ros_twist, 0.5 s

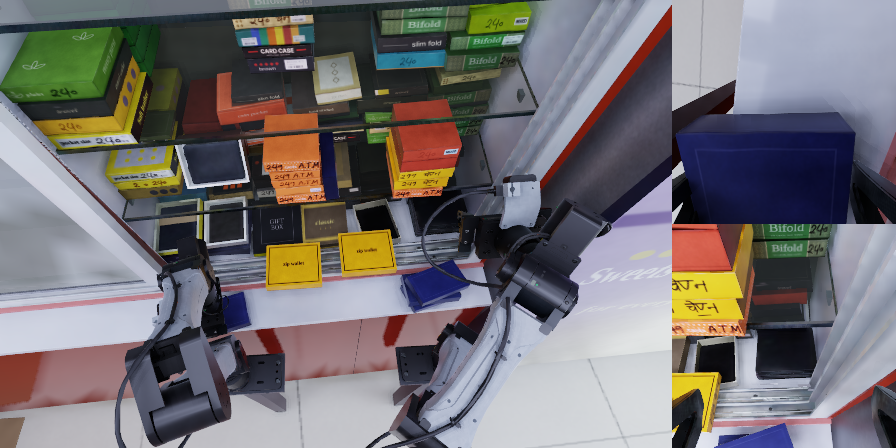R 193 -271 314, 85 2 -53, 3 -100 2, 98. L 128 295 19, -3 16 -99, 97 24 1, 85. Camera -147 15 896, 50 -2 -87, -5 -100 -1

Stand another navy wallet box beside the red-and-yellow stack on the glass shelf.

right_twist: {linear: {x: 0.000, y: 0.000, z: 0.000}, angular: {x: 0.00, y: 0.00, z: 0.00}}
right_gripper: {position: 0.098}
left_twist: {linear: {x: -0.007, y: -0.004, z: 0.068}, angular: {x: -0.03, y: 0.03, z: -0.01}}
left_gripper: {position: 0.086}
